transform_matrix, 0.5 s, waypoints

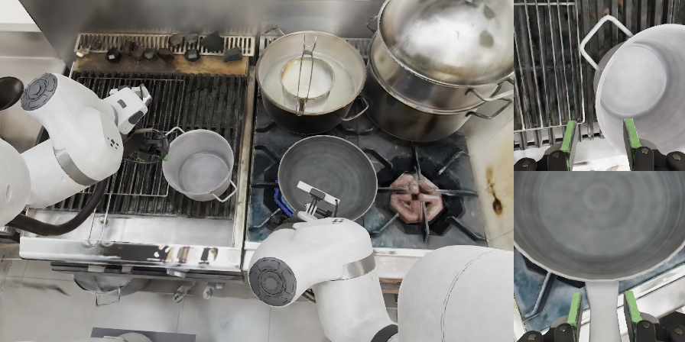R 312 -71 139, 49 -19 -85, -39 -92 -2, 37. L 457 289 173, 20 -20 -96, 1 -98 21, 42. Camera 71 -7 928, 43 6 -90, 7 -100 -3
right matrix: 0.781 -0.385 0.491 0.312 -0.336 -0.923 -0.189 -0.071 0.526 -0.018 -0.850 0.139; gripper: 0.037
left matrix: 0.981 0.006 0.196 0.457 0.046 -0.979 -0.200 0.289 0.190 0.205 -0.960 0.173; gripper: 0.042

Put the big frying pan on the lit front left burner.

right matrix: 0.800 -0.338 0.495 0.312 -0.287 -0.941 -0.179 -0.029 0.526 0.001 -0.850 0.115; gripper: 0.000
left matrix: 0.980 0.006 0.197 0.457 0.047 -0.978 -0.202 0.289 0.191 0.207 -0.959 0.173; gripper: 0.043
